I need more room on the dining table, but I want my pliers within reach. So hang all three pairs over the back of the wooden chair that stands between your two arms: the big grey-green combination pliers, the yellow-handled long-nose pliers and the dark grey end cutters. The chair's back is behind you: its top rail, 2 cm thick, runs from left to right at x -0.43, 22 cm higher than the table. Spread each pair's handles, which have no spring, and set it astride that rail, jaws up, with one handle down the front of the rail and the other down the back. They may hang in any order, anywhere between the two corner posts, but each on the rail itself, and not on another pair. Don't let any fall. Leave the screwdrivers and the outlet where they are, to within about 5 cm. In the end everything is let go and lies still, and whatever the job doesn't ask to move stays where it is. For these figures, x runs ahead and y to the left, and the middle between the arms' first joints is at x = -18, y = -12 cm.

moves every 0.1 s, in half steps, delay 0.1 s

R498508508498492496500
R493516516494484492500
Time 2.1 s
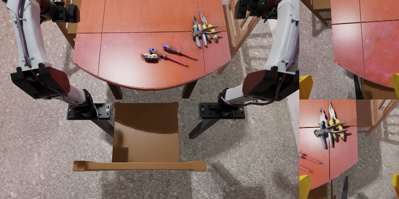C569 R591641387502586550600498499095 L415644388501589545600500497094

R486538533489462483492
R479556551483444477492
R468580570478420467486
R459594582476404461490
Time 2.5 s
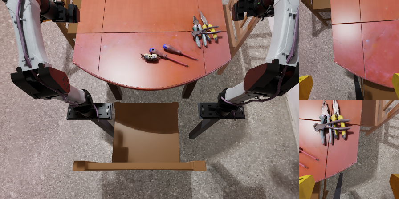C569 R588648393499590543597491521083 L415644388501589545600500497094

R451604587476392459486
R449608589478386459491
R445614589480384463486
R441616589482382465491
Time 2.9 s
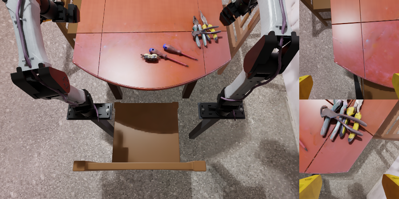C569 R580667406496596526570484570066 L415644388501589545600500497094

R435614588486380469486
R433612590490380471491
R435602578493390476487
R440594567495400480491
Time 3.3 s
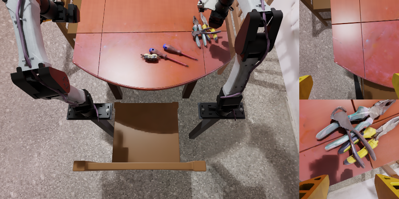C569 R570685418497599515525486596051 L415644388501589545600500497094

R455568547497424486495
R468546534497442490500
R483522519498464492500
R492508508498478496500
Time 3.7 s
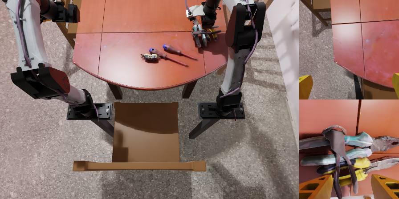C569 R563697427498599513487487598045 L415644388501589545600500497094

R496504498496486496500
R496504496496492498500
R496504496496494498500
R494506494496494498500
